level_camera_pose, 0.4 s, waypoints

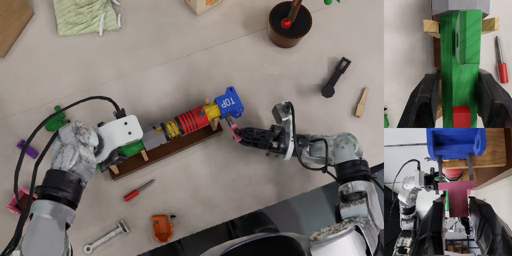R 98 855 246, -98 -2 17, -3 100 -4, 22. L -145 855 215, 29 95 14, 40 1 -92, 30. Camera 940, 0 96 30, 100 0 0
R524714311402498517497600496022 L464714304529595514540501408030

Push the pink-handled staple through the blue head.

R525714312402497519496600497033 L464714304529595514540501408000
